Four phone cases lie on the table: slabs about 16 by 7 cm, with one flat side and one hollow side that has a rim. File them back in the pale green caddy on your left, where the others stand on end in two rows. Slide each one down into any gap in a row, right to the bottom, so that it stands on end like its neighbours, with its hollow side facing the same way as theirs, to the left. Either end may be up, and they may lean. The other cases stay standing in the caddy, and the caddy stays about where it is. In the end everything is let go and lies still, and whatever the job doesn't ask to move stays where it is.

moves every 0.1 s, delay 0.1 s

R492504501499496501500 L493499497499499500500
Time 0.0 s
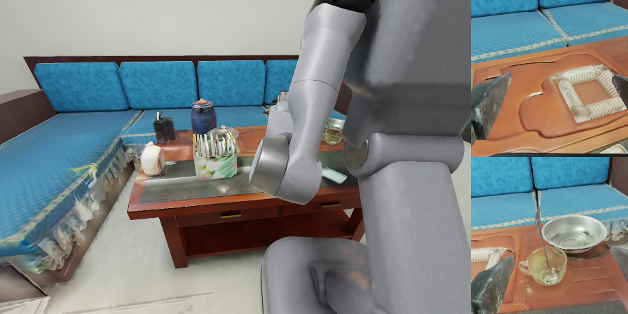C531 R666571470492527596600498509089e679546306 L556575478518529594598503481088e523548318

R484508501498492503500 L486498495498498500500
R469517503497483504500e534500514 L471496489495497500500
R456524505496476504500e544503525 L459494484493495500500e485480486
R448530506495471501500 L448490481492494501500e484475483
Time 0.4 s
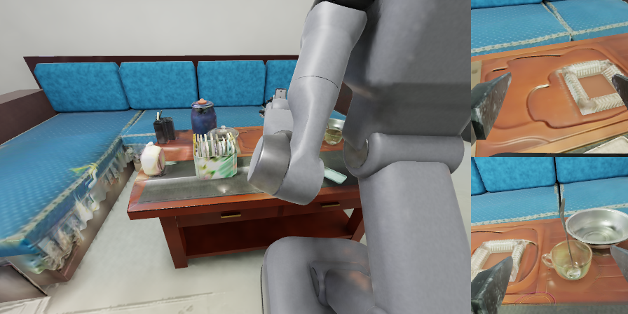C531 R655575470473529592596504527089e686547310 L548575475515534593599501484088e522545315

R445531506496470499500 L445490480491494501500
R444531507497469495500 L442488480491493501500
R443531508498468493500 L442488479491493501500
R443530509499468488500 L441488479491493502500
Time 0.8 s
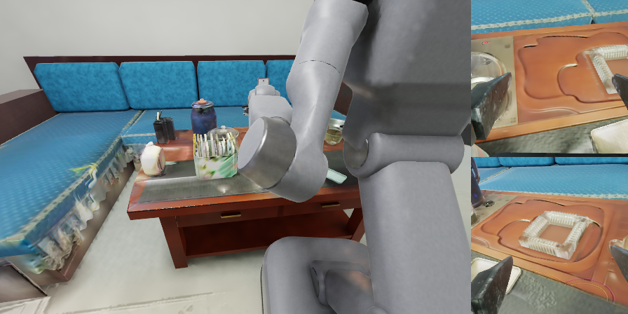C531 R631588470438536570576505565089e702550330 L527571466507546589600498493088e517536309

R444531509499469485500 L441489479491493502500e481471489
R442529508498468481500 L441489479492493502500e476467491
R444528509497469478500 L441492478491493502500
R444524511497470476500 L440493478490493501500
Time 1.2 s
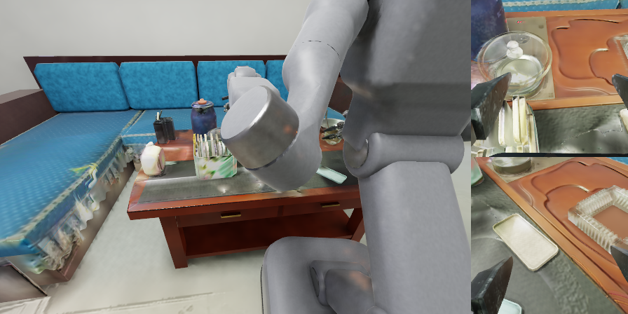C531 R609602470424555535539494592089e706555362 L505567456499557582600498503088e511526305

R444523510496470475500 L439490479490493501500e477468497
R448519510494472475500 L443491481491493501500e470452497
R453518510494475474500 L446494480491493502500
R466512509496483481500 L461496485494495502500
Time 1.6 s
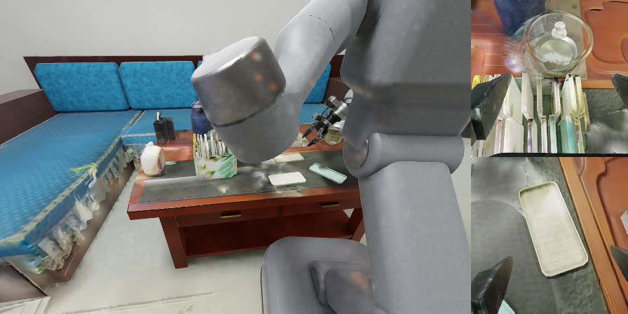C531 R588613471442581502496496600089e695553399 L483564448492567574599498512088e503513303

R477507507498489487500 L473497490496497502500e488470500
R494506505499495493500 L489500495e491479500
R497501503 L494501497
R501501501
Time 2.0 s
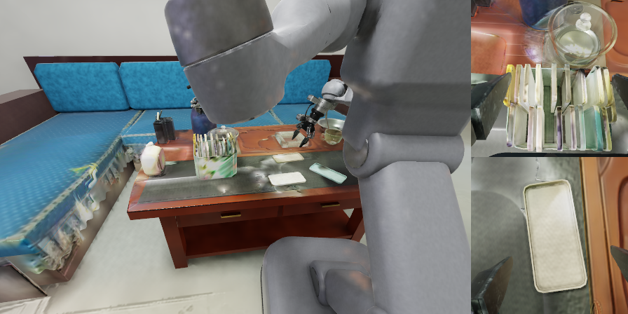C531 R580616472455589492482500598089e683547417 L475563444488571570599500516088e499503303

hold
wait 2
R497505499 L503501501502501502500
R494510498 L506502501503502504500
R485521495499498500500 L514507500506504507500e502477492
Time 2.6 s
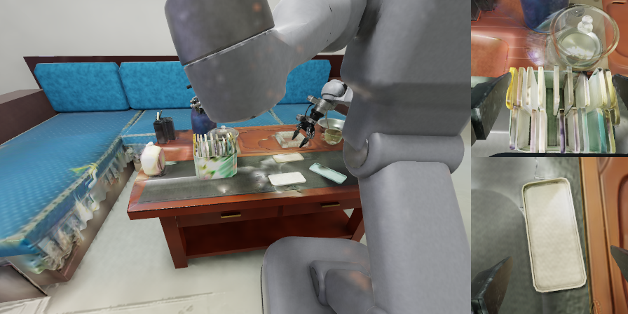C531 R580617472456589492482500598089e681547417 L474563445487569571599503515088e499502302

R479530492 L519509502509506511500e503474491
R476535490499498501500 L528516498509508514500
R477536490499497501500 L532516500511510516500
R485530492e485503502 L536516500512511517500
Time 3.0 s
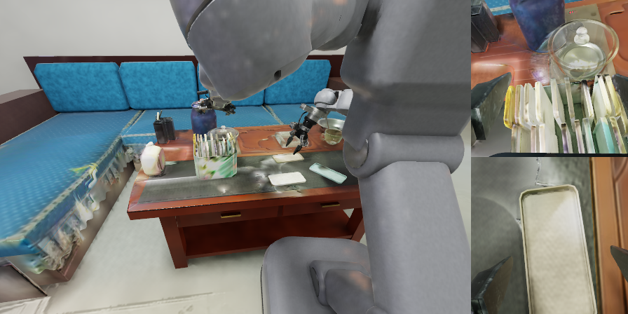C531 R572627470455589491479500598089e675550417 L481565447482555582597522507088e502496299

R490523494e491500503 L536517499512511518500
R497515498 L536518499510511518460
R499508500 L534517499509512518460
R499503500500500500472 L535515499509513518460
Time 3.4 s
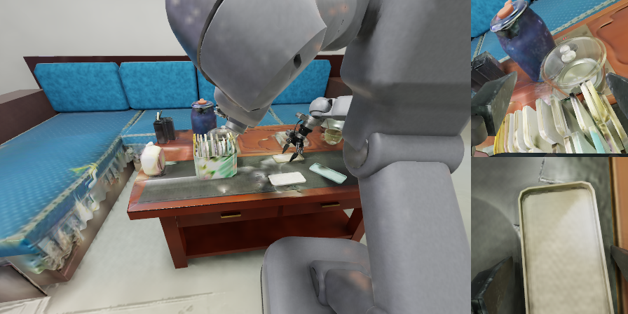C531 R569636468455589489478500598089e670551417 L494570448483535592586550497070e503499299

R499501500500500500472 L535515498508513518467
R498500500500500501479 L536514498507514519478
R499501500500500500488 L536513498506515519489
R499496500500500500488e505495505 L536512497505516518500
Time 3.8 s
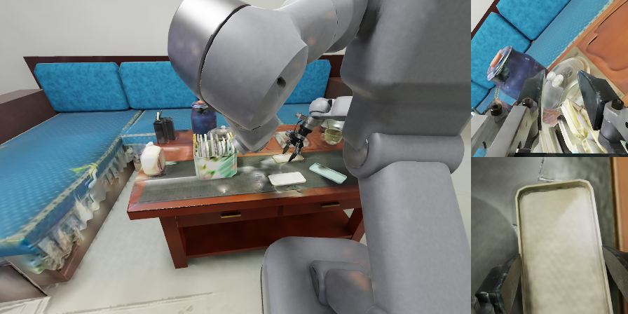C531 R569636468455589489478501597073e670550418 L509574448495521598566574488029e501504301

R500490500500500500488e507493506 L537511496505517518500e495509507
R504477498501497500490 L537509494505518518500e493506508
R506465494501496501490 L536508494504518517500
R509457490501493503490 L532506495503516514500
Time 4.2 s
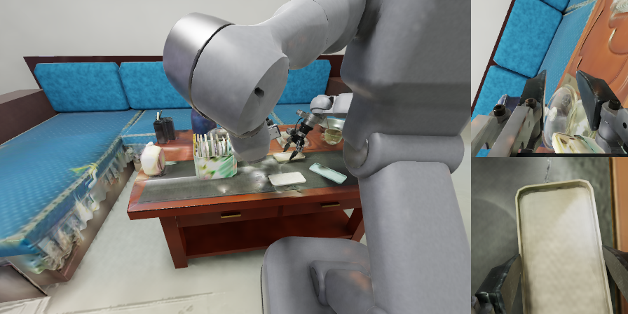C531 R570630467456589488476501597073e674548419 L524578446516516597539590479028e498506305

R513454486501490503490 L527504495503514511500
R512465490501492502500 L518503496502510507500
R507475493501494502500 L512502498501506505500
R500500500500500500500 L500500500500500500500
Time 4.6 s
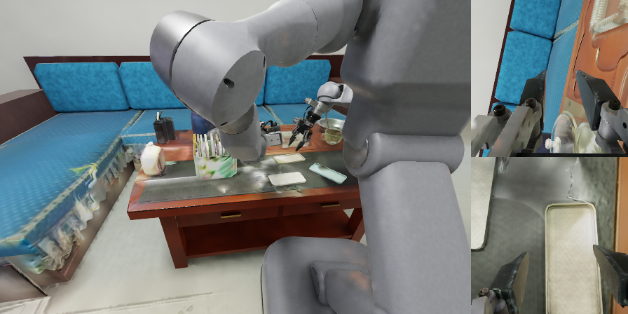C531 R574616462455588483465500594061e682544421 L534579445531516594521595476028e493506308

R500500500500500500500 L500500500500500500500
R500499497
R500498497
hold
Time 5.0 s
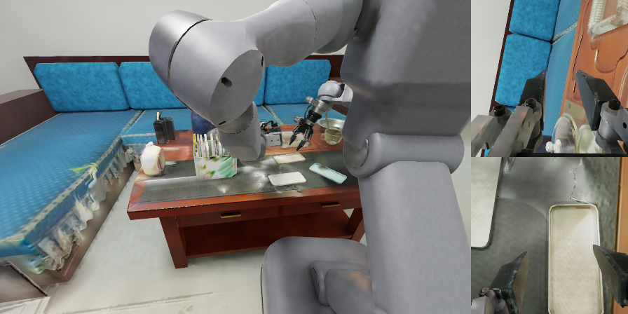C531 R574615462455588483465500594061e683544421 L534580444532517593520595476028e493505309

hold
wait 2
R499505502500501500528
R497511504500503499528
R493524508500505498520
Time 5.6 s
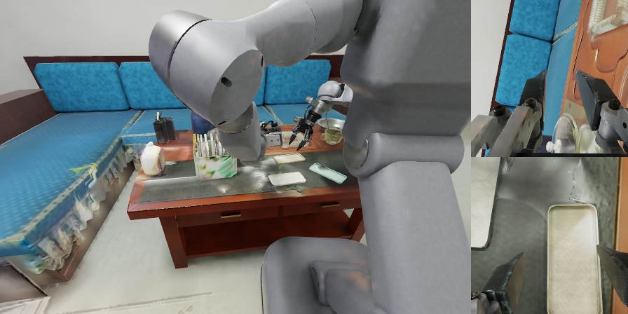C531 R574616462455588484465500594075e682544421 L534580445531517593520595476028e493505309

R490534509500507497507
R491537506500506497500
R493536503500504498500
R496529500
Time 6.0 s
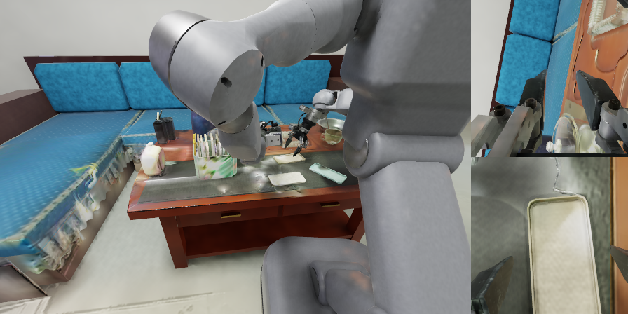C531 R570627466456589488473499596088e676547420 L534580445531517593520595476028e493505309

R498523498
R499514499e497499503
R500509499e499497504
R501505501
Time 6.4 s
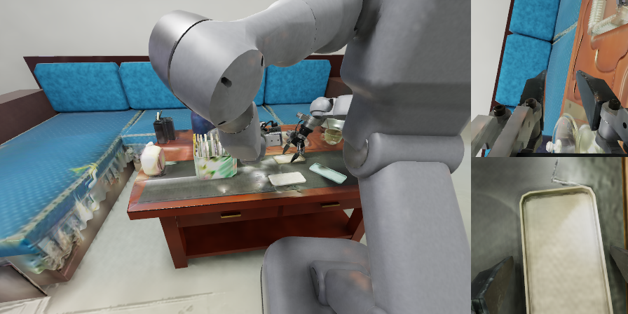C531 R569635465456589488474500597088e673549419 L534580444531517593520595476028e493505309

R502503502
R501501501500500500472
R500500501500500500472
R500500501500500500479
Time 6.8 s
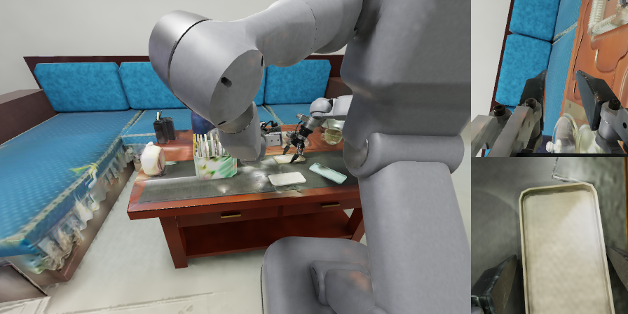C531 R569636466456589488474500596078e673548420 L534580444531517593520595476028e493505309

R500501501500500500488
R500501501500500500488
R500501500500500500488
hold
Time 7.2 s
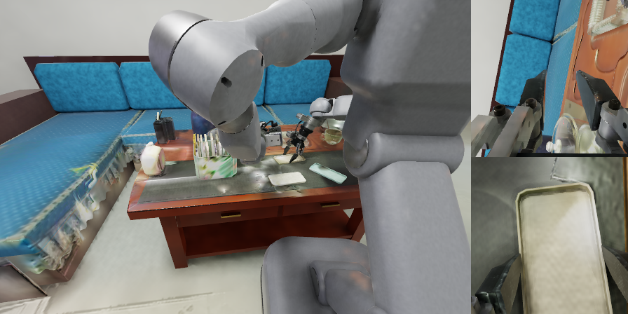C531 R569636466456589488474500596073e673548420 L534580444531517593520595476028e493505309

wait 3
R501495500
R501491500
R502477497500499500490
R503465496500497501490
R507455492501493503490
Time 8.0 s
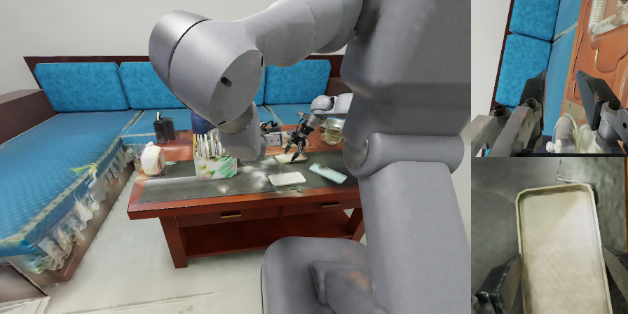C531 R571631464457589487473501596073e676547420 L534580444531517593520595476028e493505309

R513452487501491503490
R512461489501492503490
R507471493501494503490
R503485496500497501490
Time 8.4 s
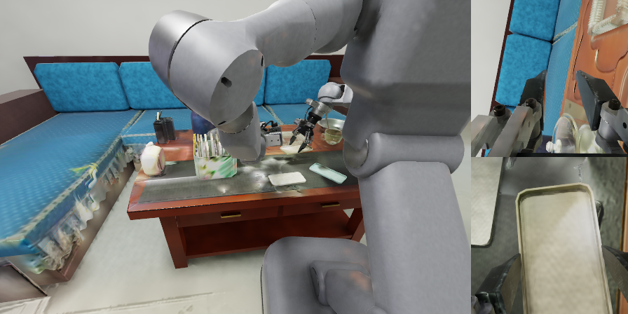C531 R575616460455588483463500593073e684542422 L534580444531517593520595476028e493505309

R501493499e504493505
R499497500e502495504
R501498501
hold
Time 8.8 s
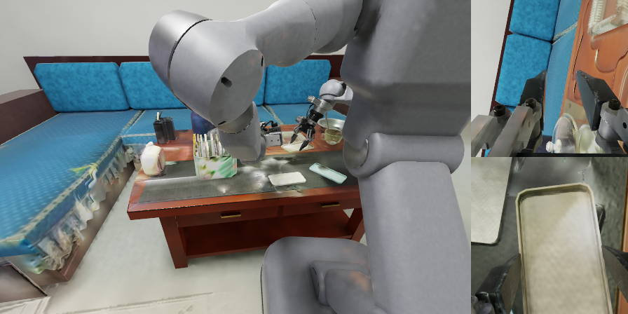C531 R576614459455588482461500592073e686541423 L534580444531517593520595476028e493505309

hold
hold
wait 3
R502494497500495501490 L508500498501504503500
R505488494500491503490 L516501496501509505500
